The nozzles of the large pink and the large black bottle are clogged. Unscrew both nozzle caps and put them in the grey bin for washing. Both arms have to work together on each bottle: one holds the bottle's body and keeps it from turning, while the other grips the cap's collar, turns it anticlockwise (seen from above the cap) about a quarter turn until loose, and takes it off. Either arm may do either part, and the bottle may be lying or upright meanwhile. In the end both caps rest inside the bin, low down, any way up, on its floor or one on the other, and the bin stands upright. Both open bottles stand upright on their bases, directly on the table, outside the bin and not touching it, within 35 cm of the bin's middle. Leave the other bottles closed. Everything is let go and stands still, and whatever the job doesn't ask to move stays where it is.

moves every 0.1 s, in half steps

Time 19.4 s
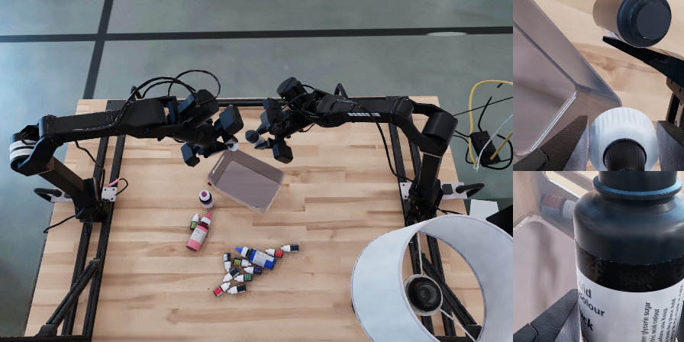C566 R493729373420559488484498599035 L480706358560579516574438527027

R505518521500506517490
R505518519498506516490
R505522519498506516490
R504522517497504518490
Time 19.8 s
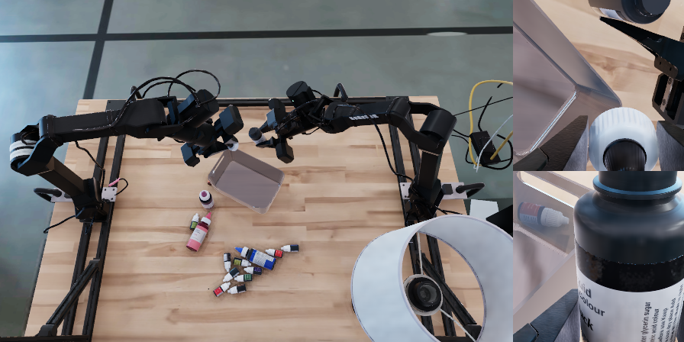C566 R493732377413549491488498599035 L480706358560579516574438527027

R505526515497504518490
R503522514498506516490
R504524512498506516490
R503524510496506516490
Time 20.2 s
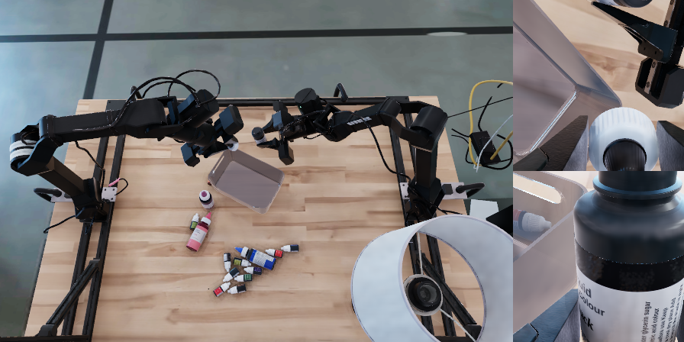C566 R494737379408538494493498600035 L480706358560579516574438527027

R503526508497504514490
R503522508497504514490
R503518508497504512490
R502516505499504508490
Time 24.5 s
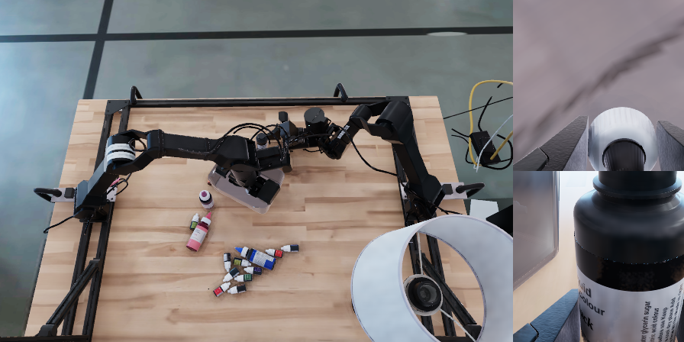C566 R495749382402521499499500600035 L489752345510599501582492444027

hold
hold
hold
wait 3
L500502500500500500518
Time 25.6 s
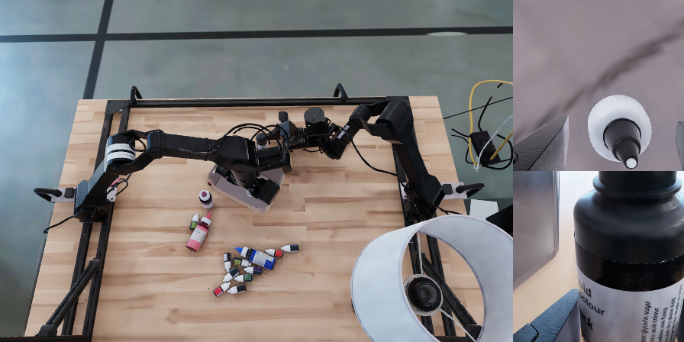C566 R495749382402521499499500600035 L489752345510599501582492444043

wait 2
L498462499
L497422497
L476410484499496508500
L456422470497492514500
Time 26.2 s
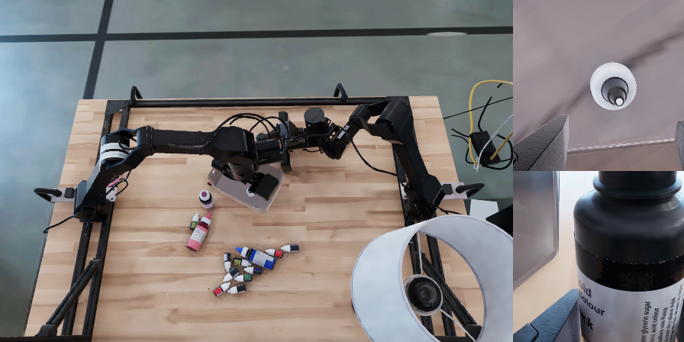C566 R495749382402521499499500600035 L486738343507600501583495445043

L445446459496490520500
L449464454496490520500
L458478460495490517500
L459490456495490517500
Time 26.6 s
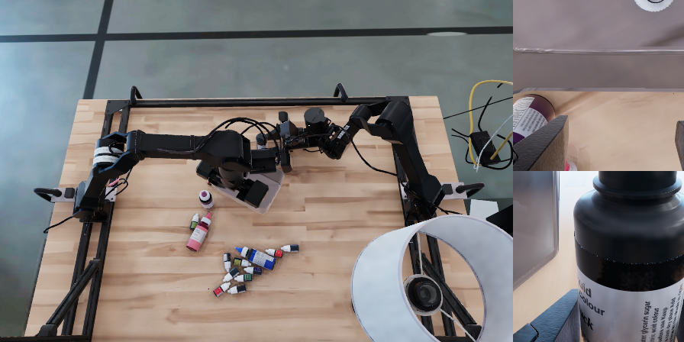C566 R495749382402521499499500600035 L477731335493600499587505450043

L455500450496490520500
L457506451496492520500
L461514452494490519500
L462524455494490519500
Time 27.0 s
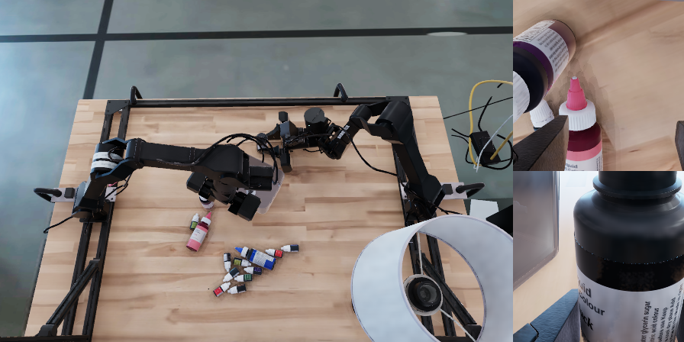C566 R495749382402521499499500600035 L469733325481598495588515456043

L463524457495492517500
L478514474498494510500
L484510481500496506500
L480510479500496506500
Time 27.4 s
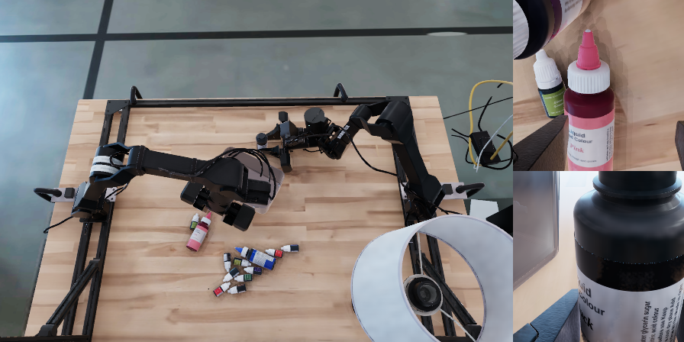C566 R495749382402521499499500600035 L464736319474596493589521459043

L481510477498498506500
L486506481498498506500
L488506487
L489504489499498502500
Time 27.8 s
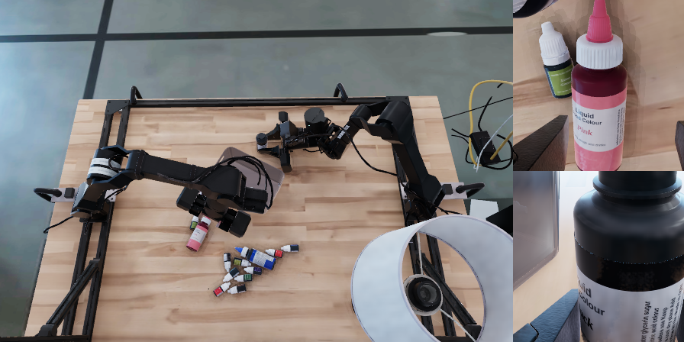C566 R495749382402521499499500600035 L461737316471595492588524460043

L492504493499498502500
L493504491499498502500
L495502491
L492504493499498504500
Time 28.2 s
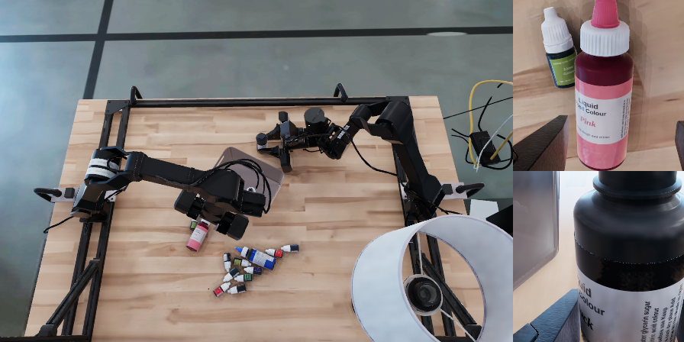C566 R495749382402521499499500600035 L459738314470595491588525460043

L494502493
L495500496
L496500499
hold
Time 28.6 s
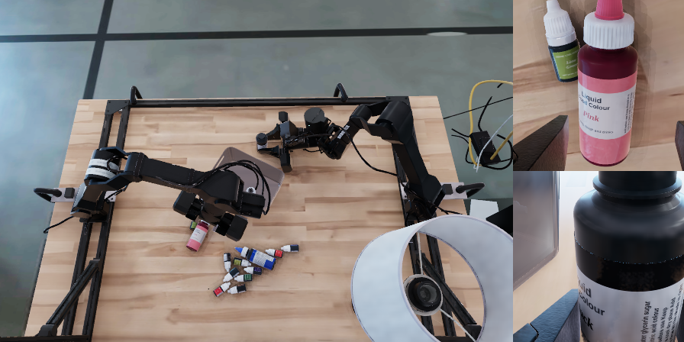C566 R495749382402521499499500600035 L458738314469595491588525461043

hold
hold
L486514475500500500515
L475528455500500500515
L470530451499500502509
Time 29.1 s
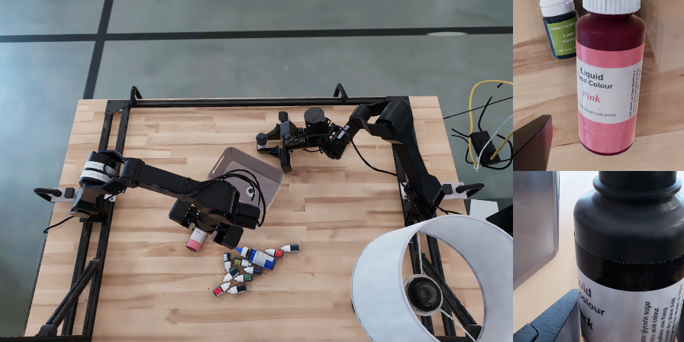C566 R495749382402521499499500600035 L455742308469594491588526460056

L485516473
L491520494
L493530502
L490532503
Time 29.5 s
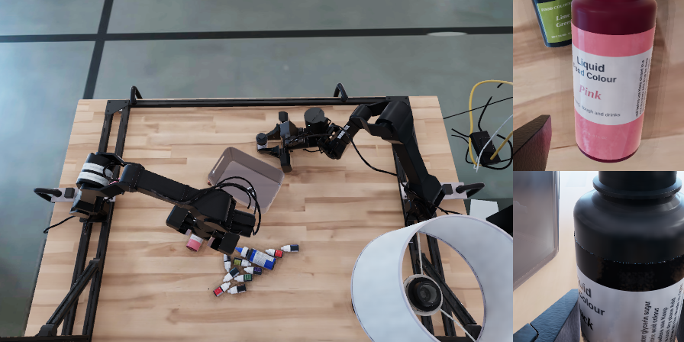C566 R495749382402521499499500600035 L453746306468594491588526461057

L495526502
L495520502
L497516503
L497512501
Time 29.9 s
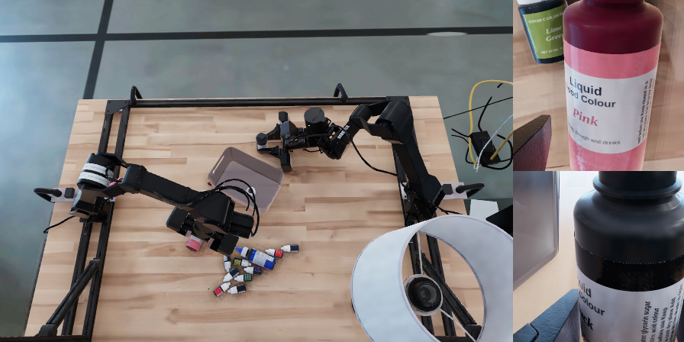C566 R495749382402521499499500600035 L452750307469594490588526461057

L497510501
L497512501
L499510502
L499510502
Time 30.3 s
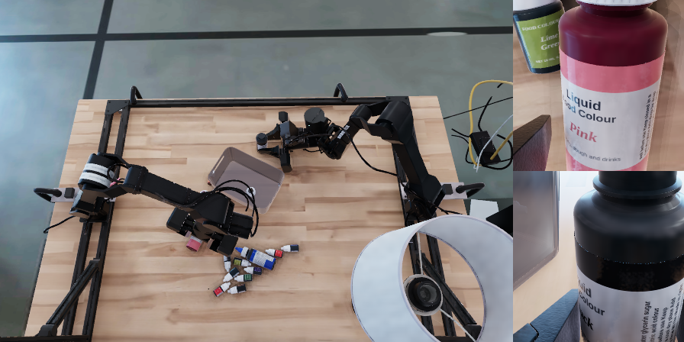C566 R495749382402521499499500600035 L451752307469594490588525461057

L497508501
L497504501
hold
hold
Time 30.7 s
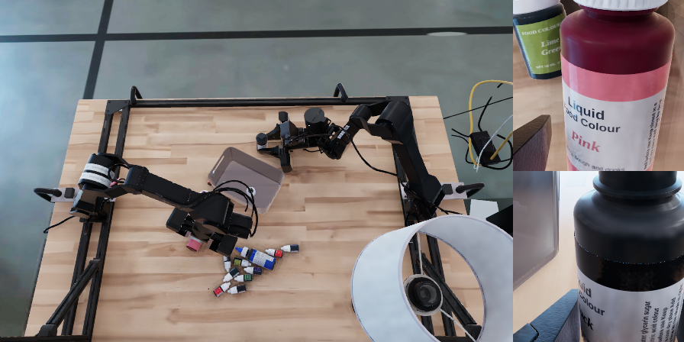C566 R495749382402521499499500600035 L451753307468594490588526461057

hold
hold
R500502500500500500517 L500500500500500500460
R500500500502500501517 L500500500500500500460
R500500500502500501515 L500500500500500500460
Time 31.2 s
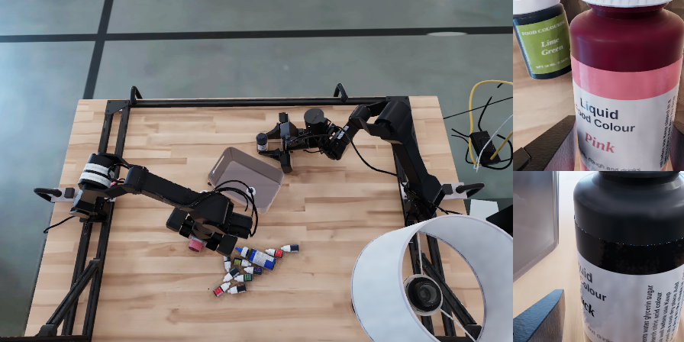C566 R495750381403522499499501600049 L451753307468594490588526461036

R498494499 L500502500500500500466
R497494501 L500500500500500500466
R497492501 L500498500500500500466
R497492501
R504482501 L504490500
R513474501 L507478498
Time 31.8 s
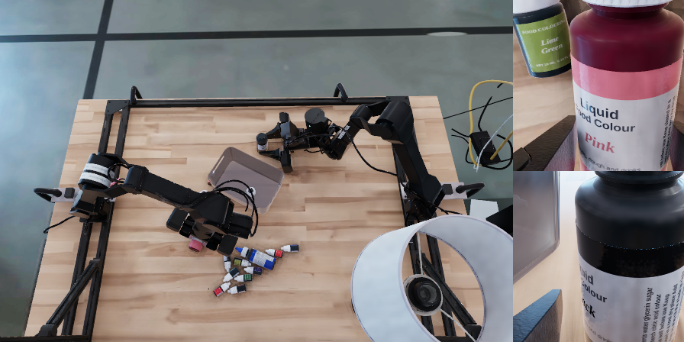C566 R496749381403522499500501600050 L451752307468594490588526461036

R517472500 L508472497
R517470500 L508470497
R515470500 L507472498
R514470497 L511474500496506494490
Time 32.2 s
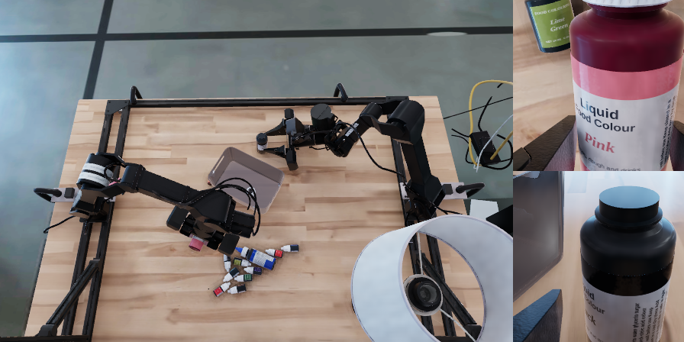C566 R499744381403522500500501600050 L453747306469594490588525460036

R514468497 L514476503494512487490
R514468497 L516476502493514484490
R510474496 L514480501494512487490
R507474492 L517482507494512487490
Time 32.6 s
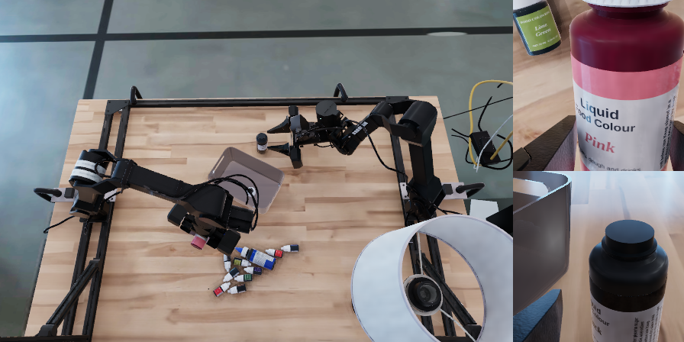C566 R502740381402522500500501600050 L456743307476596489586516452033

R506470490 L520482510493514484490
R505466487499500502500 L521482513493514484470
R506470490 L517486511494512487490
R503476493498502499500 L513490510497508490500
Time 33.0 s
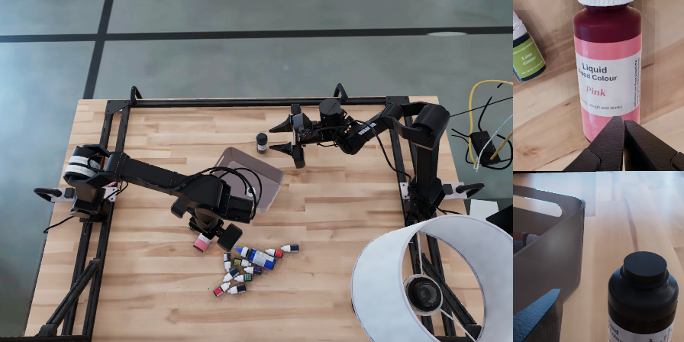C566 R503735379403522500500501600050 L459740309484598487582506444000

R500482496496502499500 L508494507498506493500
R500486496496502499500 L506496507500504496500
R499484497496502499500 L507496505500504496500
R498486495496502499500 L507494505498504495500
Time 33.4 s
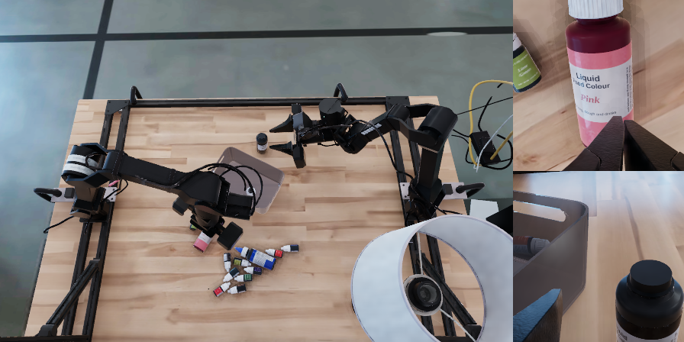C566 R503733378403525501502504600050 L460739310487598486581502441000

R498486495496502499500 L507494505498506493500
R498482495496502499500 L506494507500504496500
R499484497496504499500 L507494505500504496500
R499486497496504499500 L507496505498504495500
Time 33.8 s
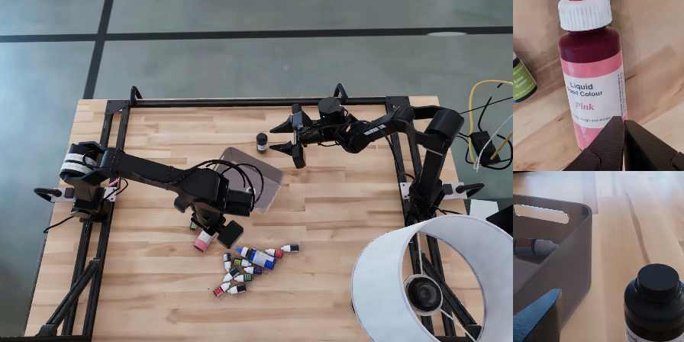C566 R503732377404527502504508600050 L461738311490598485579499438000

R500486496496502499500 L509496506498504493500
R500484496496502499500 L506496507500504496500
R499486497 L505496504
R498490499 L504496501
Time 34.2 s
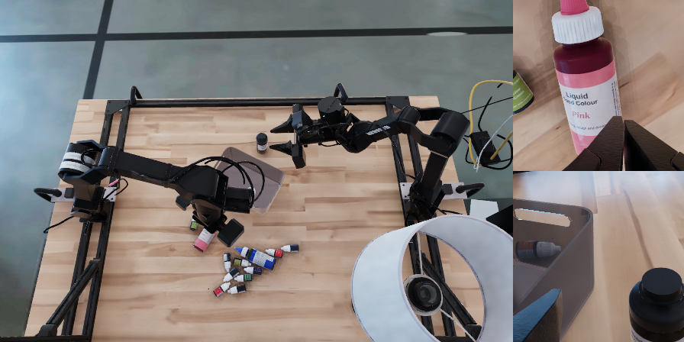C566 R504731376404529503506510599050 L463737312493599485577496437000

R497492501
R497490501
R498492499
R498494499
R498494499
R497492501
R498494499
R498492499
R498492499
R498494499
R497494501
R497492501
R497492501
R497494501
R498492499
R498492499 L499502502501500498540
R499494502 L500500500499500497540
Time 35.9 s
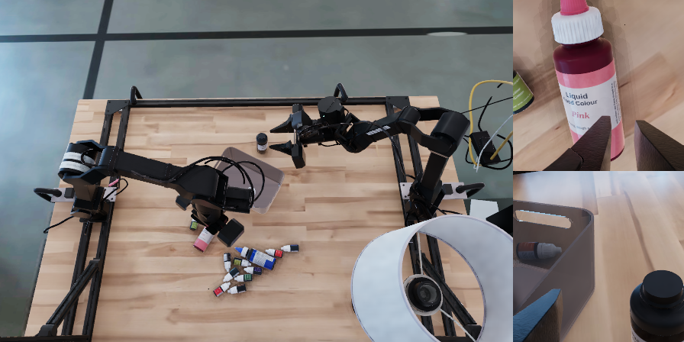C566 R504730376404529503506510599050 L463737312493599485577496437019

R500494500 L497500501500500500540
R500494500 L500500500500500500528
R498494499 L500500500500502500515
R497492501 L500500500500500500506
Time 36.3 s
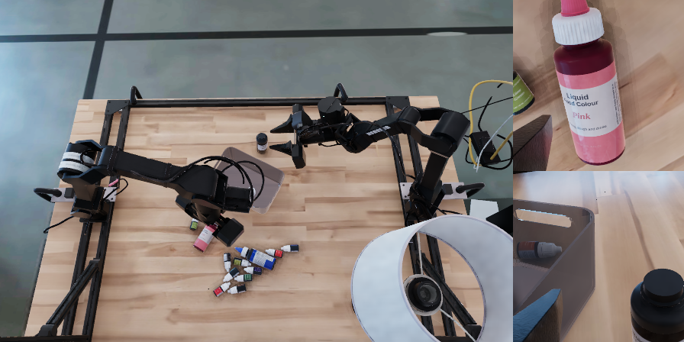C566 R504730376404529503506510599050 L463737312493599485577496436056

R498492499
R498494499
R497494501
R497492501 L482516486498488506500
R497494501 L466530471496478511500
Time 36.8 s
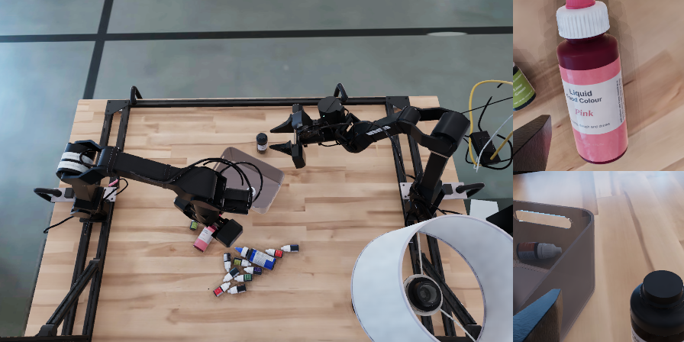C566 R504730376404529503506510599050 L460739311491598485580498440057

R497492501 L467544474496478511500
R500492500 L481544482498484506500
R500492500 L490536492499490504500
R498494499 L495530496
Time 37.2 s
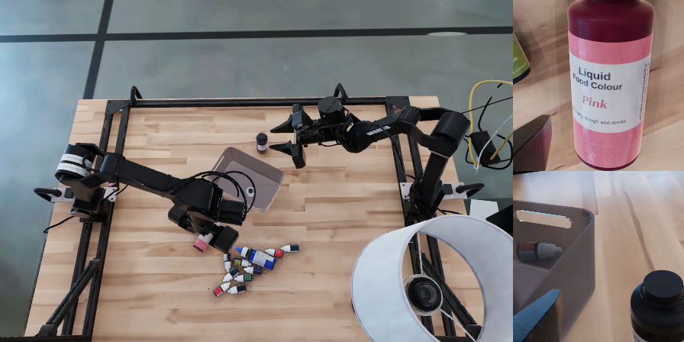C566 R504730376404529503506510599050 L457747307489598482586500449057

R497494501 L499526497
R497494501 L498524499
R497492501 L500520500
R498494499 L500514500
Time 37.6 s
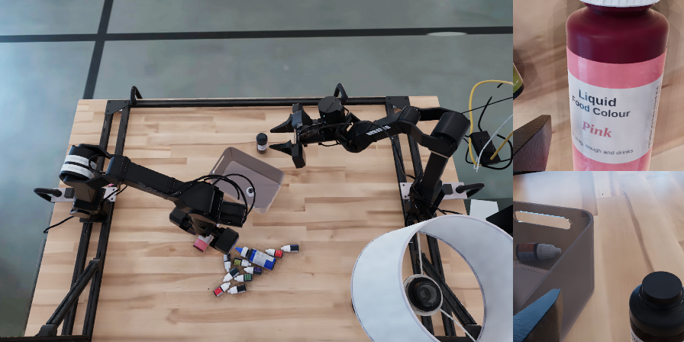C566 R504730376404529503506510599050 L457751307489598482586500449057

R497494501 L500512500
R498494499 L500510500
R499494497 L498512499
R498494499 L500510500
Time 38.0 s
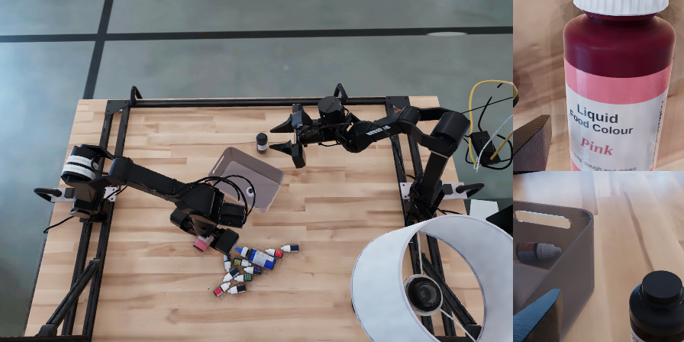C566 R504730376404529503506510599050 L456753307489598482586500449057

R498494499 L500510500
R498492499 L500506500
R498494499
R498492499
